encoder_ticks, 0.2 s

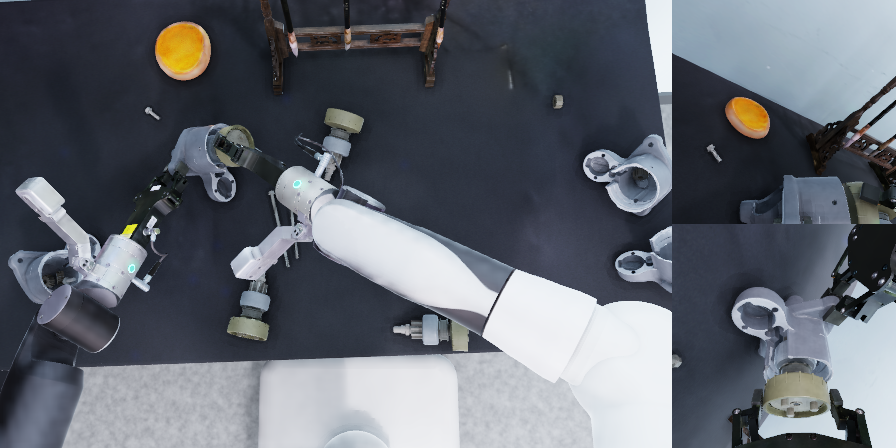R joints 62 7 -91 -64 -40 4 17, 531 197 95, 52 68 -52, 4 58 81, 63. L joints 8 41 10 -93 -74 12 -3, 497 300 76, 89 -28 -36, -3 -82 58, 19. Camera 294 10 868, 16 5 -99, 4 -100 -4
2754,2125,1014,1325,1589,2094,2236,63,2137,2512,2162,984,1205,2181,2018,19

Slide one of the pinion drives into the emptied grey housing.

2752,2113,1012,1341,1589,2091,2232,22,2137,2512,2162,984,1205,2181,2018,0
